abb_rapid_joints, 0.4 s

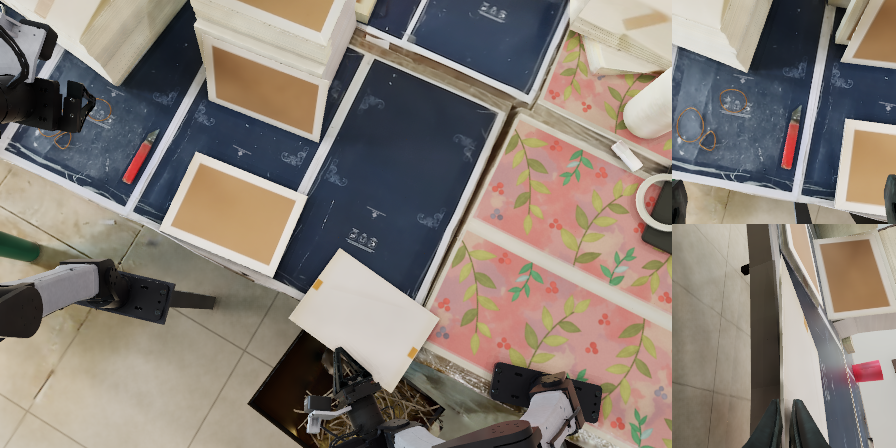R joints 118 124 47 22 75 -17, -20 -30 23, 78 58 -21, 36 -15 92, 7. L joints 14 76 98 -85 6 12, 269 462 312, 46 0 -89, -1 -100 0, 98. Camera 50 -6 1062, 16 4 -99, 22 -97 0
T_ROB_R: MoveAbsJ [118.0,124.4,47.3,22.4,75.1,-16.5], vmax, fine, tool0;
T_ROB_R: g_MoveTo 7.0;
T_ROB_L: MoveAbsJ [13.6,76.4,97.9,-84.9,6.1,12.5], vmax, fine, tool0;
T_ROB_L: g_MoveTo 98.1;

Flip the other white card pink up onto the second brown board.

T_ROB_R: MoveAbsJ [113.7,104.7,45.0,13.5,67.4,-19.9], vmax, fine, tool0;
T_ROB_R: g_MoveTo 0.0;
